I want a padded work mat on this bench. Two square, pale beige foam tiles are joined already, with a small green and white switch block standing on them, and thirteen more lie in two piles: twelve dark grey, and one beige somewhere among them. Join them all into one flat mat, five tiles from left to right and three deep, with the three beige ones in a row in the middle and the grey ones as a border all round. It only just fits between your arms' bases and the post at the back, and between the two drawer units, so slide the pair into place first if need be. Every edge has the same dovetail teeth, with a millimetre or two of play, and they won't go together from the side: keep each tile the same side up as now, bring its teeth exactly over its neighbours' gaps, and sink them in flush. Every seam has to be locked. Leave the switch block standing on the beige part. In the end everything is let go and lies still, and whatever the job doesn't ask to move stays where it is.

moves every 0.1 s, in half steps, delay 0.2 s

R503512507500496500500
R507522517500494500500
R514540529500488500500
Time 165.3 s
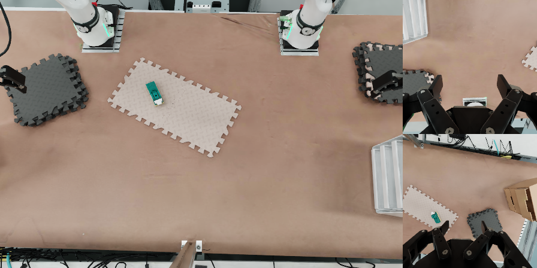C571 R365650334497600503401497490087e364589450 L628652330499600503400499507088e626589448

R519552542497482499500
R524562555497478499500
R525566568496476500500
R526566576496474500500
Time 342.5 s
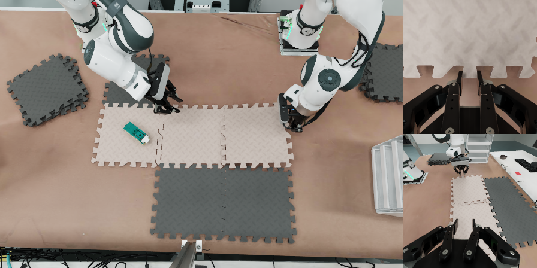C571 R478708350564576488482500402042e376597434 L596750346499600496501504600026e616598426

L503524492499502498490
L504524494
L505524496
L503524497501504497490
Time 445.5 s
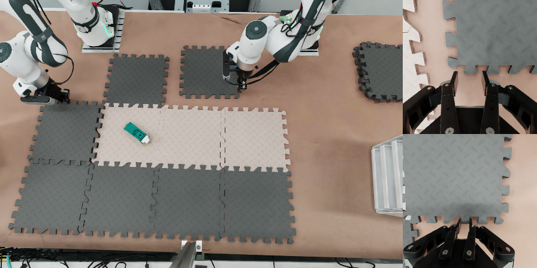C571 R339755381505600499400505507025e353593442 L544748396499600501502499600042e604594442

hold
hold
hold
hold
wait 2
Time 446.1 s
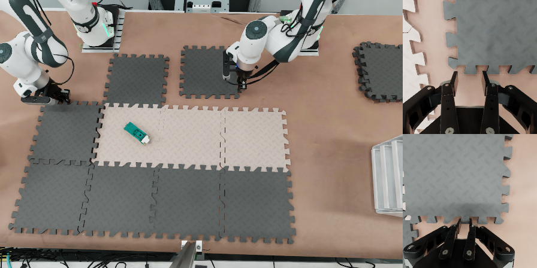C571 R339755381505600499400505506025e352593441 L544748396498600501502499600042e604594442

hold
hold
hold
hold
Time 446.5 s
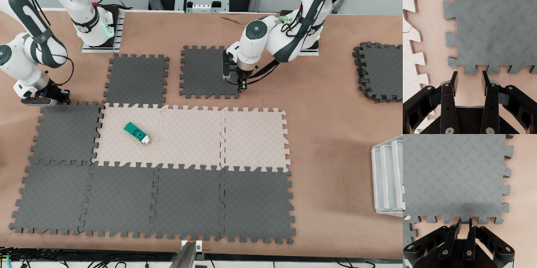C571 R339756381505600501400505505025e352594441 L544748396499600501502499600042e604594442

hold
R499500503
R497502503
R496504506501500502490
R497504508
R497506508500500504490
R499506509
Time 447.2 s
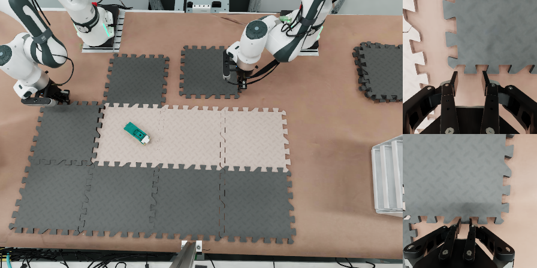C571 R338756381505600501400505505025e352594441 L544748396499600501502499600042e604593442

R500508506
R502508506
R501506504
R501504504
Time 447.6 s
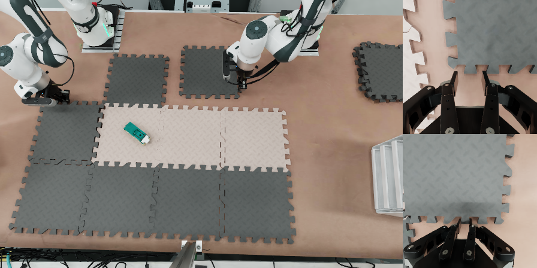C571 R338756381503600502400503505025e352594440 L544748396499600501502499600042e604593442

R501504504499500503514
R500502504499500503510
R501502504499500503510
hold
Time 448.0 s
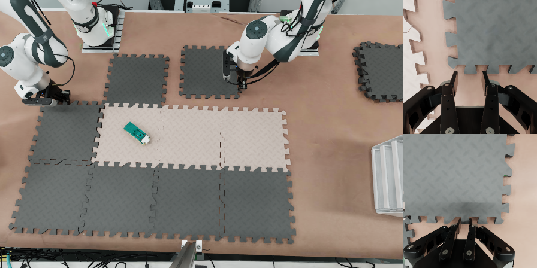C571 R338757382503600502400503505029e352594440 L544748396499600501502499600042e604593442

hold
hold
hold
hold
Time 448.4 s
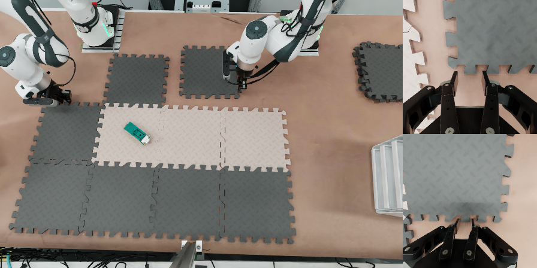C571 R338757382502600502400502505035e352594439 L544748396499600501502499600042e604593442

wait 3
R500504504
R498512507
R500510506
R500510506
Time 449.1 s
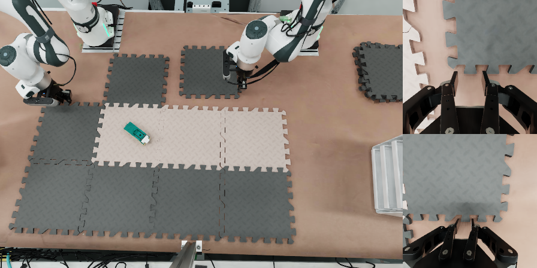C571 R338758382502600502400502505035e352594439 L544748396499600501502499600042e604593442

R502508499
R502506493
R500506489
R499506486
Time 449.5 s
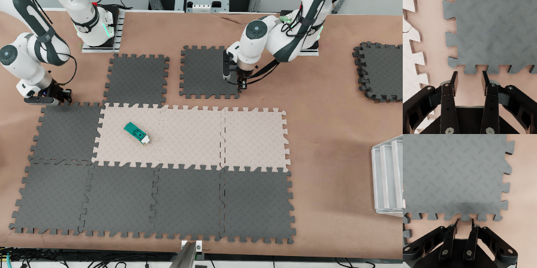C571 R338758383502600501400502505035e352594439 L544748396499600501502499600042e604593442

R498506484
R498506479
R497506477
R497506475
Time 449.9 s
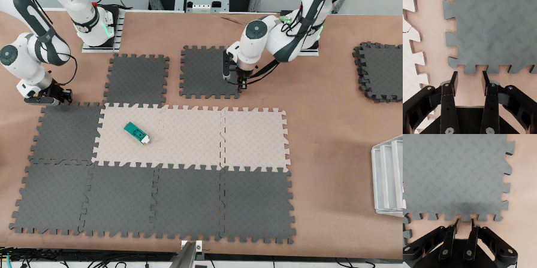C571 R338758383502600501400502505035e352594439 L544748396499600501502499600042e604593442

R497508475
R497508475
R497508477
R497508477
